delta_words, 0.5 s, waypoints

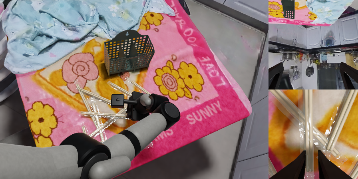R 95 771 300, -34 94 2, 1 -1 100, 19. L -250 337 492, 65 62 44, -55 -1 84, 89. Camera 788, 13 88 46, 99 -15 0

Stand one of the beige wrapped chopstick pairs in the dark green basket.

R left 3 down 4 near 3 tipnear 1 close 17 L close 1
